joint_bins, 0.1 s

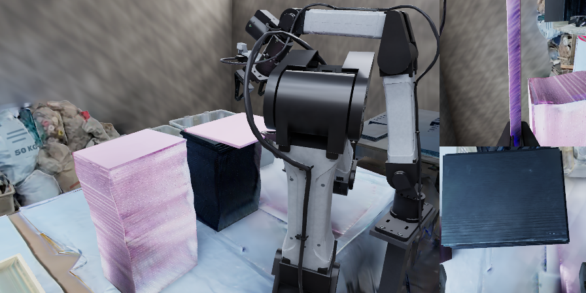R joints 8 102 105 -59 5 8, 449 -185 454, 57 -2 -82, -4 -100 0, 98. L joints -70 74 21 54 -64 92, 239 8 420, 99 -10 1, 1 1 -100, 6. Camera -188 589 655, 66 -67 -34, -71 -70 0

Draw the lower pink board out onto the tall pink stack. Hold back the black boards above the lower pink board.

128 128 128 128 128 128 255 140 116 127 116 139 126 0
